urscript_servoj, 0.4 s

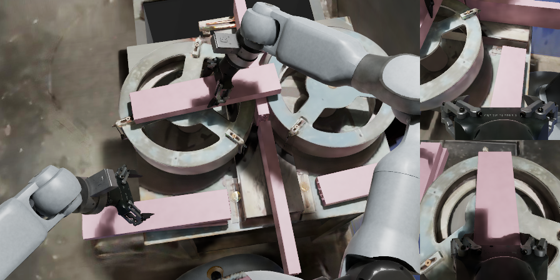R joints -152 -55 95 69 52 -22 -55, 575 -124 161, 2 46 -89, 99 -13 -4, 83. L joints -37 -25 96 -117 -52 27 38, 353 105 169, 0 -53 -85, -100 -1 1, 102. Camera 98 28 1255, 30 -10 -95, -33 -94 0
servoj([-2.6591, -0.9563, 1.6549, 1.2113, 0.9148, -0.3779, -0.9667]) # right
rq_move(47) # right
servoj([-0.6492, -0.4416, 1.6783, -2.0340, -0.9078, 0.4663, 0.6619]) # left
rq_move(0) # left

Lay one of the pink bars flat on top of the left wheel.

servoj([-2.6840, -1.1492, 1.6571, 0.9888, 0.9722, -0.3542, -1.0014]) # right
rq_move(149) # right
servoj([-0.6563, -0.4806, 1.7257, -2.0017, -0.8347, 0.3601, 0.7417]) # left
